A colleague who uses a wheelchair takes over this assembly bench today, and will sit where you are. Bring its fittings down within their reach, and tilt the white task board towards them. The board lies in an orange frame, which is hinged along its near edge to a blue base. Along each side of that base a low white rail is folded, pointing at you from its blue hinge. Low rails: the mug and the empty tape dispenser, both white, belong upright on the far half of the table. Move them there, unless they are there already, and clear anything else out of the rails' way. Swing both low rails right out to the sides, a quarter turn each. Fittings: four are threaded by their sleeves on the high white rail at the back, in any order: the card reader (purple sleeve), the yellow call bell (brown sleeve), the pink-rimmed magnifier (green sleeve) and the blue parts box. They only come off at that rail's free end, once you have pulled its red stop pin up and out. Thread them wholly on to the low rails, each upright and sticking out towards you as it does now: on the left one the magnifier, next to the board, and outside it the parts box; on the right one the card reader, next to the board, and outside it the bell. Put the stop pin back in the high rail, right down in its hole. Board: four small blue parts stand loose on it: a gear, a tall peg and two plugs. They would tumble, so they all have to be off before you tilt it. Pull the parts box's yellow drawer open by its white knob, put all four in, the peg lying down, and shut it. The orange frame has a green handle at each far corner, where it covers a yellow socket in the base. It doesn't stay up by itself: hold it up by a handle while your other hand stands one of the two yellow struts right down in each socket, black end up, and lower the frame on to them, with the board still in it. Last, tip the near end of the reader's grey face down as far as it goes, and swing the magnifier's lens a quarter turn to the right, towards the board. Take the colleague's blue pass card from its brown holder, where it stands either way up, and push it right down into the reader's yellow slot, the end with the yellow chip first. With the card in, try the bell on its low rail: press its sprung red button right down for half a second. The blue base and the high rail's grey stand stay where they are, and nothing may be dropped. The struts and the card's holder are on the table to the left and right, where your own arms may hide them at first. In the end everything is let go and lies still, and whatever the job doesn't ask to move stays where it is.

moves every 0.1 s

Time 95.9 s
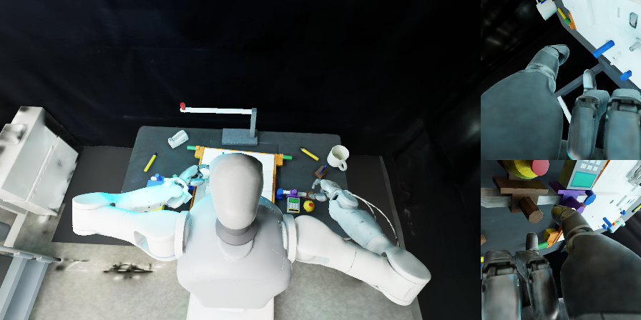C561 R590790365462592512455493411036e619707267 L472784386585552508478522595033e380715321

L538518547511511510500
L535519548510511509500
L532519548510512508500
L526515538509511507500
L521512528507508506500
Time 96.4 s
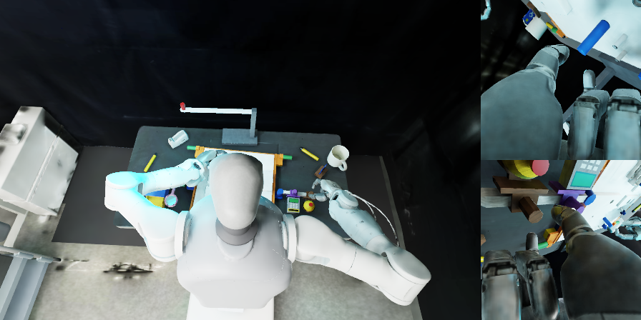C561 R590790365462592512455493411036e619707267 L488794409578563503495502600033e395725343

L511506514503504503500
L504501503
hold
hold
hold
L506506499
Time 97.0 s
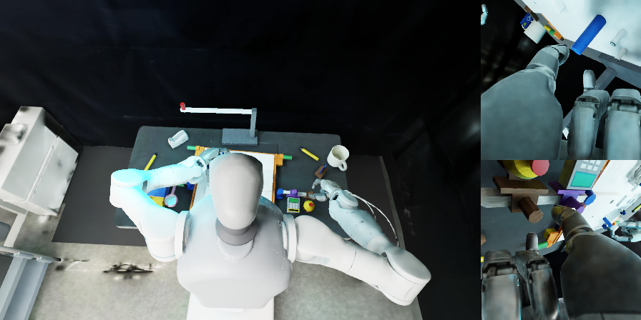C561 R590790365462592512455493411036e619707267 L490795411577564502497501600033e398726346

L511512499
L511513499
L508511500
L505509500
L504507499
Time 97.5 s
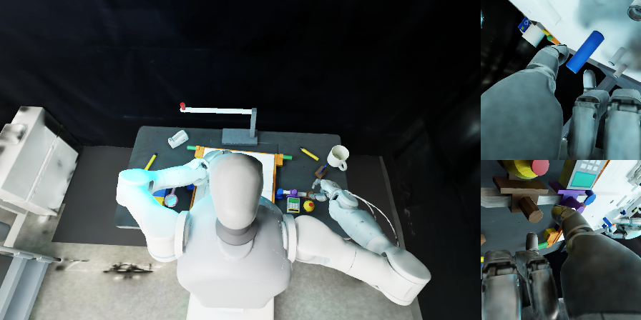C561 R590790365462592512455493411036e619707267 L495800411577564502497501600033e402729347

L502504499501500500465
L501501500501500500465
L500500500500500500491
L500501500500500500491
L500501500500500500491
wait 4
L498488498
L497476497500501501491
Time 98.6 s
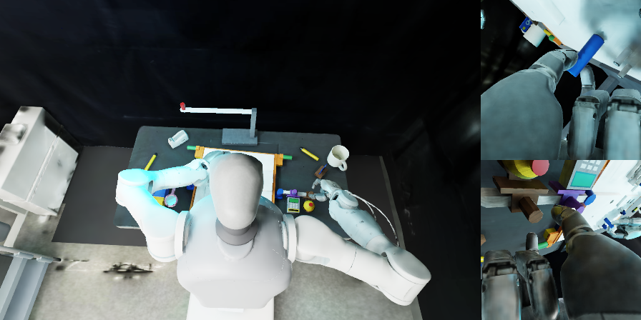C561 R590790365462592512455493411036e619707267 L495798410577564502498500600012e400727346

L481473488502505508491
L467476476502509515491
L455479471503511518491
L451481469504513518491
L449483468505513517491
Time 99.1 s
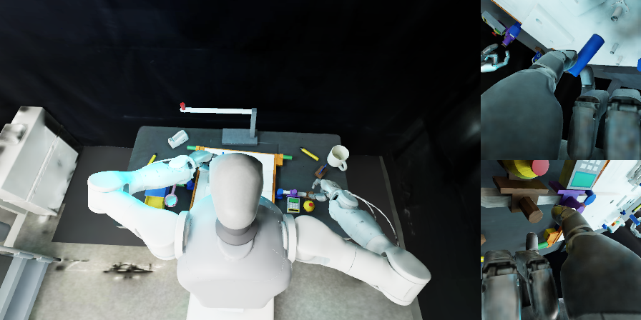C561 R590790365462592512455493411036e619707267 L475787396555583493519496598012e386712334

L449484468505514515491
L448485468506514514491
L448485468507513513491
L448487467507512512491
L448488467507512512491
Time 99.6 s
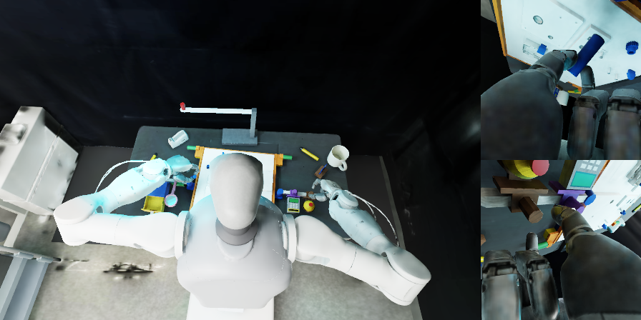C561 R590790365462592512455493411036e619707267 L447780379530595493545492589012e375704306

L447491467507511513491
L446493468508510513491
L446499468507510514491
L446504469506510514491
L451510473504510512491
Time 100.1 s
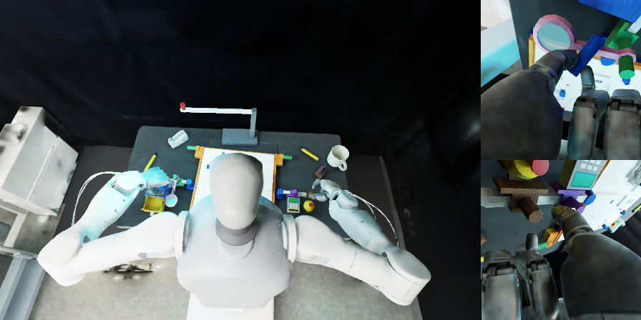C561 R590790365462592512455493411036e619707267 L417780363505600503564495577012e376702281

L455515477503509511491e504479489
L461519481502508509491e501474503
L464523482501508507491
L473526487501507504491
L482527491500506502491
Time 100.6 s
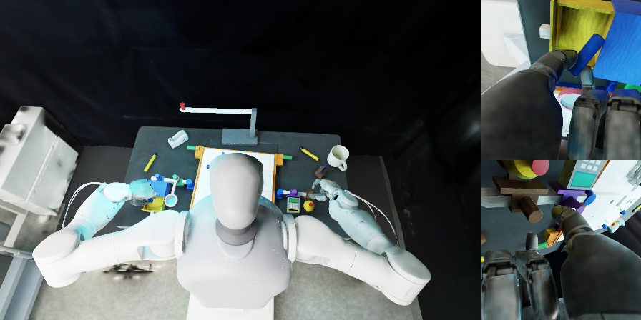C561 R590790365462592512455493411036e619707267 L398791356493600507575501567012e376696281

L492525496500503501491e495497522
L499524500e495497523
L501519499
L501511500
L501505500500500499514
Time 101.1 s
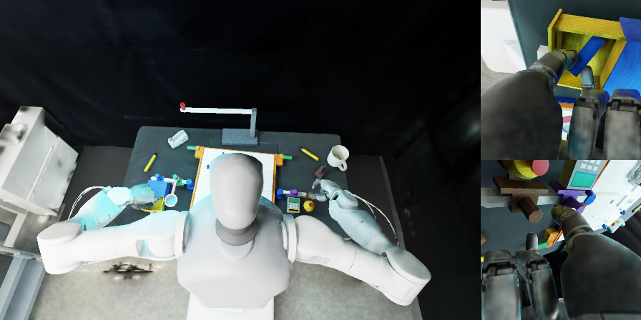C561 R590790365462592512455493411036e619707267 L397801355493599507575501566012e375696289

L501501500500501499512
L500500500500501500509
hold
hold
hold
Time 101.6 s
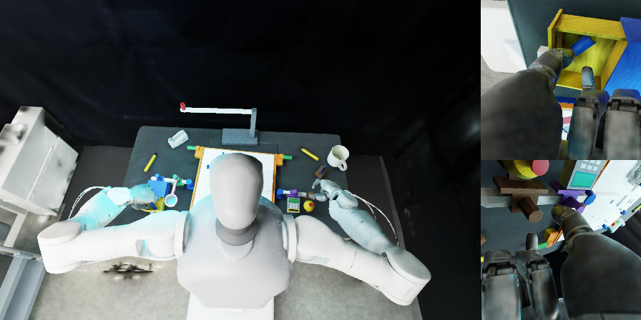C561 R590790365462592512455493411036e619707267 L397801355493600507576501565018e375696288

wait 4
L501486501
L502472501
L513468513502498501500
L525470524503497503500
L539475529502499503500e498497511
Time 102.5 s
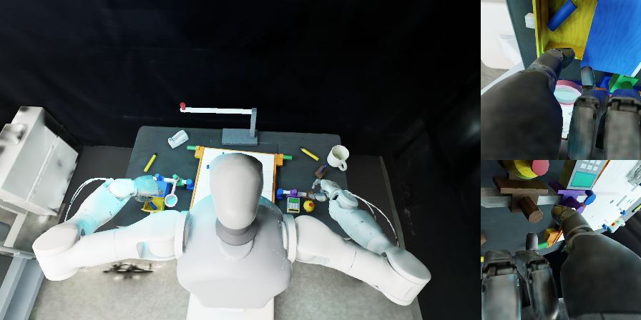C561 R590790365462592512455493411036e619707267 L405787362490599509574501567018e376695286

L549480531501500503500e496503522
L555490530500502502505
L557495531500503501505
L555503535499504499507
L553509538499505499505
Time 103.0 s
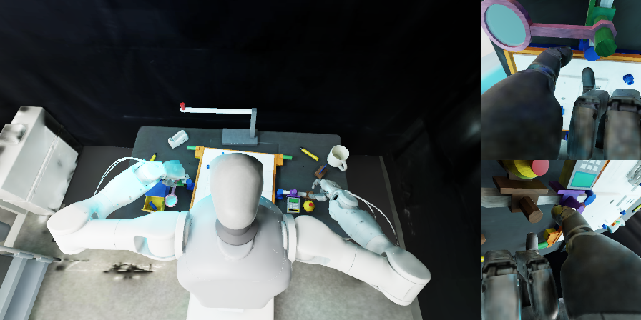C561 R590790365462592512455493411036e619707267 L434785378488599509577503564025e375705305

L550513542499505499507
L546515545499505498505
L544515547499505497506
L543515548500504498500
L543513548500504498500
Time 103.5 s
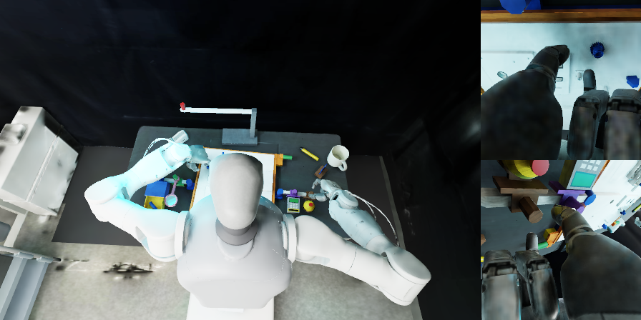C561 R590790365462592512455493411036e619707267 L457792403491599509582502558032e388720334

L544512548499504498500e540504555
L544512547500504499500e545497554
L543510548501504499500
L536511537499504499500
L529510528499503499500
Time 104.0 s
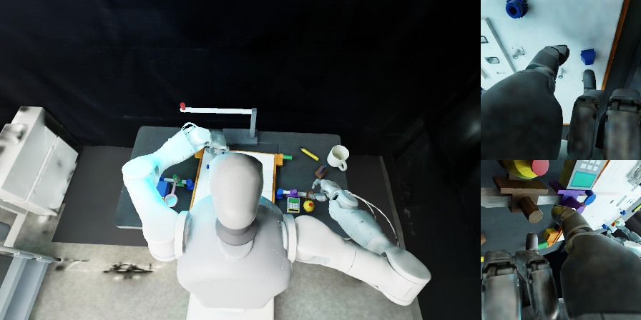C561 R590790365462592512455493411036e619707267 L478799425494599508585501553032e410723356

L515505514e522494515
L505501502e506491507
L499499501
hold
hold
L500512501500501500500
